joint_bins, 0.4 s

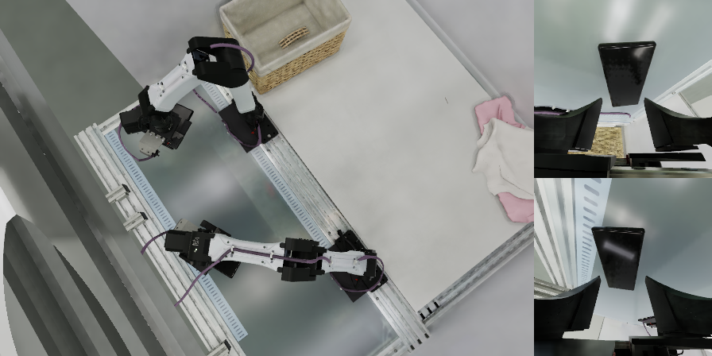R joints 137 140 123 -67 -6 25, -366 -10 41, -16 1 -99, 90 41 -14, 80. L joints 160 96 57 -46 6 -50, -238 434 41, -5 12 -99, -48 87 13, 80. Camera -190 -40 1043, 9 13 -99, 81 -58 0

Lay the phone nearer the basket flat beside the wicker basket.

128 129 122 136 127 123 255 128 132 122 137 128 129 255
